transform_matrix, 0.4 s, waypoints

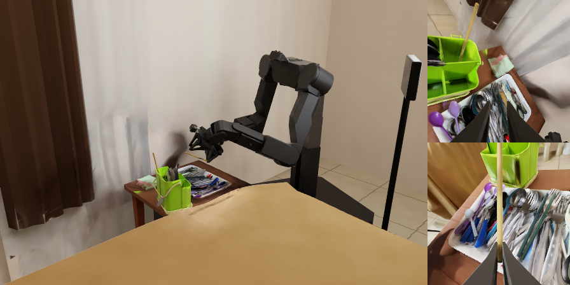R 429 -51 101, 54 72 -44, 69 -68 -26, 5. L 561 99 245, 63 -52 -58, -23 -83 50, 20. Camera 1048 1676 868, -33 -88 -34, -94 35 0
right matrix: 0.481 0.689 0.542 0.429 0.163 -0.678 0.717 -0.051 0.862 -0.256 -0.438 0.101; gripper: 0.005
left matrix: 0.741 -0.226 0.633 0.561 0.189 -0.834 -0.519 0.099 0.645 0.504 -0.575 0.245; gripper: 0.020

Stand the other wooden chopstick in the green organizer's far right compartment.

right matrix: 0.405 0.762 0.506 0.456 0.096 -0.585 0.805 -0.045 0.909 -0.278 -0.310 0.101; gripper: 0.000
left matrix: 0.795 -0.276 0.540 0.543 0.195 -0.727 -0.658 0.089 0.574 0.629 -0.524 0.241; gripper: 0.048
